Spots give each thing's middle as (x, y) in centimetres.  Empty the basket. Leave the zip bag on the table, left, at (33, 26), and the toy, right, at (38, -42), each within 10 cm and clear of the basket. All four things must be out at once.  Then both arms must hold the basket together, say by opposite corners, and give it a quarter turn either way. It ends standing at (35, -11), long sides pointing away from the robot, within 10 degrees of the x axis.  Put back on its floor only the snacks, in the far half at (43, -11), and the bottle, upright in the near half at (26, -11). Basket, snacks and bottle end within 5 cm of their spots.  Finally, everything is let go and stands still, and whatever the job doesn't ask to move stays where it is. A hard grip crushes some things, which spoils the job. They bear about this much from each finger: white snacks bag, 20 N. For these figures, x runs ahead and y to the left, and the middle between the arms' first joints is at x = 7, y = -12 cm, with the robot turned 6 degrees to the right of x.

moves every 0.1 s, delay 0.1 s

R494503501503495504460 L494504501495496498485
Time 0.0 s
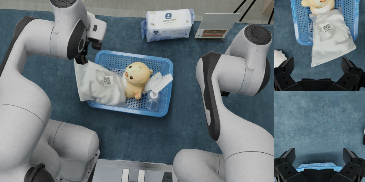C573 R577751327501600496480496402085e553663214 L457746356503600502478503402085e430663239

R487505503506490507460 L487509501490491496485
R480508504510485511464 L480513502485486493489
R475512504512482514473 L477516503481483491500
R473514502514481515483 L477517505480482491500
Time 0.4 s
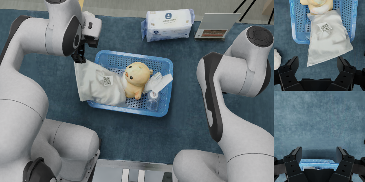C573 R575751328496600500489499401057e554664213 L453748355507600495486496401070e430662242

R472515502514480515493 L478517506479482491500
R472514501514480515500 L479517506479482491500
R472514502514480515500 L479517506478482491500
R472513502514480516500 L480517506478482491500
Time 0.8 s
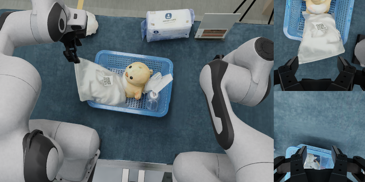C573 R568754329481598509507511401045e560666209 L446753356517596480502479402070e432657254

R471513503515480516500 L480517507478482491500
R471513503515480516500 L482517507478482490500
R471513503514480515500 L483518507479482490500
R471513503514480515500 L484519507479482490500
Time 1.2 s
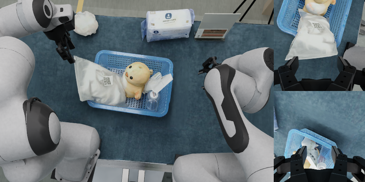C573 R561757331465592516524525406045e568668206 L439758357531589466516460410070e432655268

R471512503514480515500 L485519507479482491500
R472512503514481515500 L487520507478482491500
R472513504514481515500 L488520508478483491500
R472513504514481515500 L489522508479483490500
